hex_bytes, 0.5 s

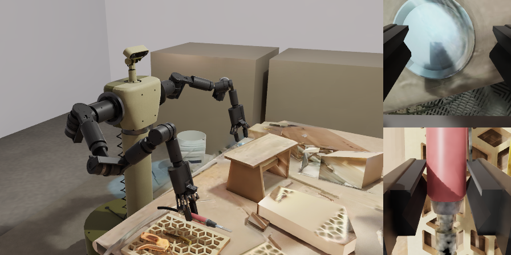R 0 788 1187, 25 95 -17, -56 -1 -83, 27. L 300 810 2034, 22 98 0, -82 18 -54, 55. Base. Camera 876, 0 34 94, 100 0 0

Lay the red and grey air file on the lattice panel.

7517CFA108097FF7F4FFF7AC90296A8E969680AB338008007FF
